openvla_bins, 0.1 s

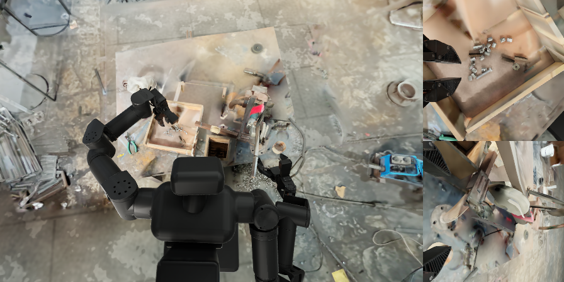R 296 70 1046, -15 -61 78, 98 -18 5, 108. L -280 -108 1226, -7 42 90, -71 62 -34, 26. Camera 1254, 1 -30 -95

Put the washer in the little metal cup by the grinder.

123 131 129 126 119 132 161 130 131 129 128 132 139 61
